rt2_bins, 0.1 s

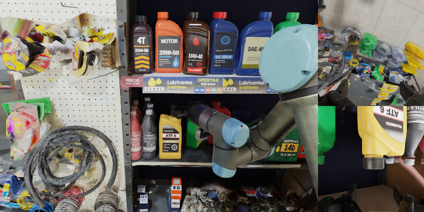R 658 -274 269, 99 15 -7, -15 99 0, 66. L 375 536 426, 48 -1 -88, 1 100 -1, 88. Camera -100 78 614, 87 -30 -39, -33 -95 0

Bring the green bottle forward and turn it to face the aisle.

0 128 128 128 128 128 127 62 128 128 128 128 128 128 0
